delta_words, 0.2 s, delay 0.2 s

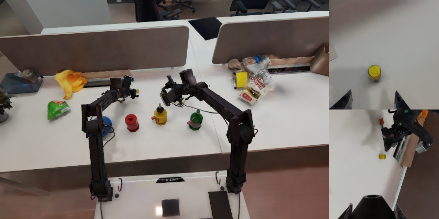R -13 711 609, -71 59 39, -40 -79 47, 40. L -226 852 743, 37 64 68, 88 -1 -47, 40. Camera 913, -2 82 57, 100 2 0

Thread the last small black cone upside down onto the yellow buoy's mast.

R left 9 up 9 near 24 tipaway 21 ccw 5 tipright 26 close 40 L left 3 down 5 away 1 tipaway 0 close 1
